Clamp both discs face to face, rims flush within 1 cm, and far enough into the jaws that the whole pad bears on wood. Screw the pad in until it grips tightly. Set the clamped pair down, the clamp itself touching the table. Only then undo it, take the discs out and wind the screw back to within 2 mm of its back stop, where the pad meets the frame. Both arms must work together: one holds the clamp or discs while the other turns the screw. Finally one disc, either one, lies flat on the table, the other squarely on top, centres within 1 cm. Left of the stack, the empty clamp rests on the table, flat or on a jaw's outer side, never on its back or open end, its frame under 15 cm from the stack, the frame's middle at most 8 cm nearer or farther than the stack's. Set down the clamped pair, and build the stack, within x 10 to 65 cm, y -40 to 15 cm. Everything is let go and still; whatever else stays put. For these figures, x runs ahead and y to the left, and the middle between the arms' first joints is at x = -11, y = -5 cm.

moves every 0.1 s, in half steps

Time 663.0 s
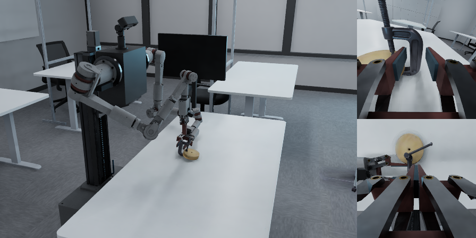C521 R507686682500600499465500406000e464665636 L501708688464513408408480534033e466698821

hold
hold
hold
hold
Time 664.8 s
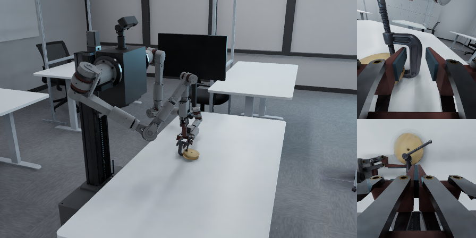C521 R507689681500600500465500406000e463667635 L502706688464513408408480533033e466698821

R499518498
R500524500
R497524499
R499512498 L500500500500500500467
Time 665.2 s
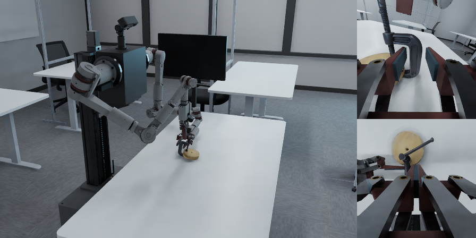C521 R507693681500600500465500406000e461669634 L502706688464513408408480533027e466698821

L500500500500500500467
L500500500500500500479
L500500500500500500479
L500500500500500500479
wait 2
R508502493 L500502500
R516504486 L500504500
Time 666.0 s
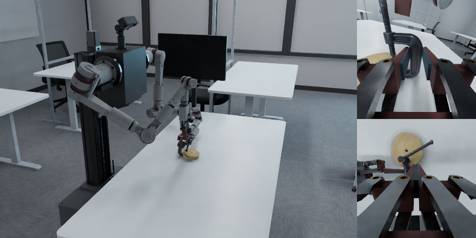C521 R508694680501600499465500406000e461669634 L502706688464513408408480533022e466698821

R518504481 L500504500
R515504484 L500504500
R519504493 L500504500
R523504500 L500506500
